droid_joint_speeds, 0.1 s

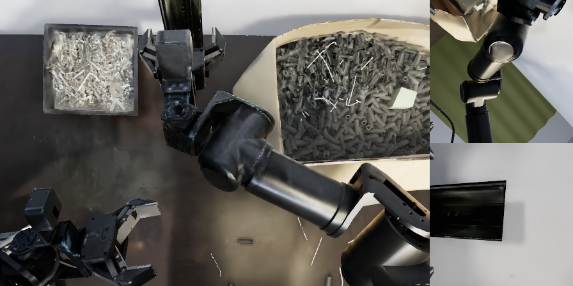R joints -38 -9 67 -78 -56 12 -61, 568 35 176, 91 -1 -42, 2 -100 6, 107. L joints 32 44 -14 -122 62 15 -52, 209 60 258, 17 -97 18, -71 1 70, 106. Camera 313 22 863, 6 -6 -100, -1 -100 6

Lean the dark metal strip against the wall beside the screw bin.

[0.06, -0.09, 0.02, -0.27, -0.03, 0.07, -0.12, 0.00, 0.00, 0.00, 0.00, 0.00, 0.00, 0.00, 0.00, 0.00]
